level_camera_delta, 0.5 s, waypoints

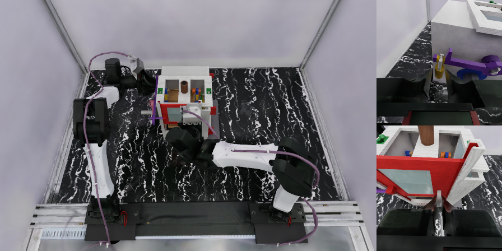R 1 776 480, 2 25 97, 100 -5 -1, 10. L -145 808 697, 98 8 19, 20 -7 -98, 36. Camera 959, -1 86 52, 100 1 0

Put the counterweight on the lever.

R500500500500500500490 L484506475496505499499
